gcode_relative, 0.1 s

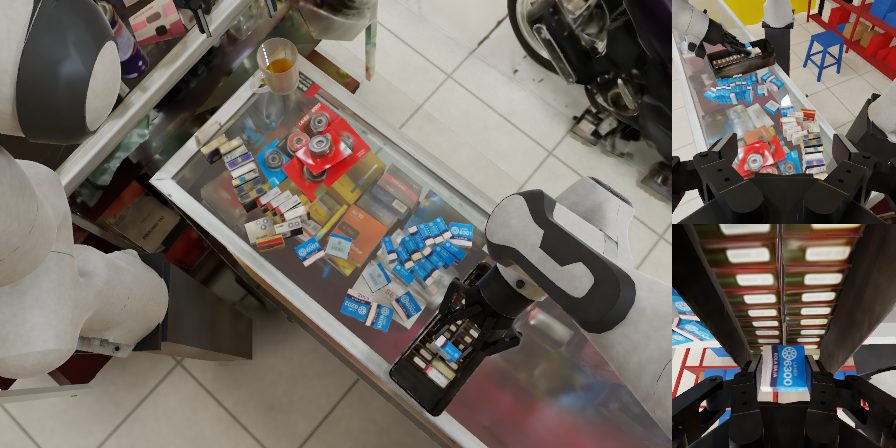R 293 -102 80, -73 6 -68, -7 -100 -1, 37. L 417 411 313, -40 -67 -63, -86 51 0, 85. Camera 131 8 968, 21 17 -96, 63 -78 0

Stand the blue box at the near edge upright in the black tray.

T1 G91 G1 X0.1 Y-0.1 Z0.4 A0.1 B0.1 C-0.1 S58.4
